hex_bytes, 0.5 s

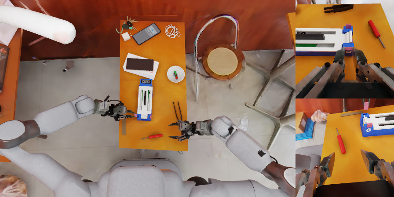R 117 1310 161, -75 67 1, 1 0 100, 59. L -77 1315 250, 77 64 -3, -4 1 -100, 16. Camera 1391, 0 97 25, 100 0 0

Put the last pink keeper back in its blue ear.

80080080080080080053081B8338777F28F480AFFF
